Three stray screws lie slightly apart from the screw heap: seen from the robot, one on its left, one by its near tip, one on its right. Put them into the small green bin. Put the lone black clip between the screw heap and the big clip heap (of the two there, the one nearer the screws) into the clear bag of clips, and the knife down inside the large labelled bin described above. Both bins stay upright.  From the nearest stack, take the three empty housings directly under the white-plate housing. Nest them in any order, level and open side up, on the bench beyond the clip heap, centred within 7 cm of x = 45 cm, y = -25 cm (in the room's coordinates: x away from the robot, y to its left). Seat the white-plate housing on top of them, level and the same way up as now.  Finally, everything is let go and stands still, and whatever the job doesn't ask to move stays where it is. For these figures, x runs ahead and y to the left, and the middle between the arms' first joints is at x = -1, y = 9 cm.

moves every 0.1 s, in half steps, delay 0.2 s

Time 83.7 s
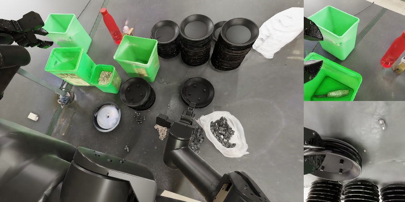C568 R517702315530562573520421559012e526602218 L348631387495582558531556423039e312609291

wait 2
R491486480
R484468461
R476470462486488496500
R472480469473476495500
R461484480471468495500
R452490483472466497500
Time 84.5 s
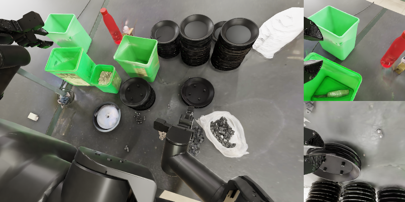C568 R514698308527567569515426566012e529597217 L348631387495582558531556423039e312609291

R430498480472464499505
R419500479473462501505
R404504478475460502508
R399502482479458501505
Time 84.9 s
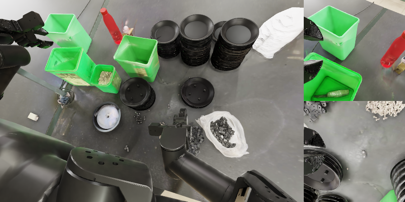C568 R503697303512581558495442581014e533591220 L348631387495582558531556423039e312609291

R389504479479458501507
R388502482479456501505
R391498485481456500507
R395494490485456499505e483532525
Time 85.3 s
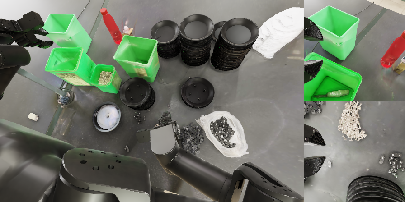C568 R482699298497590544470457585021e533592223 L348631387495582558531556423039e312609291

R392492493487456498507e476540529
R392494495487456498505
R391492502489454498505
R390490506490454497500
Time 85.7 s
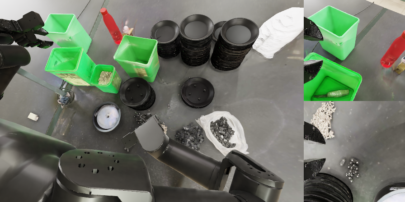C568 R461698294486595529443468576028e530598230 L348631387495582558531556423039e312609291

R388492511492454496500
R386494514492454496500
R390498517494456494500
R395502520495458493500e418542581
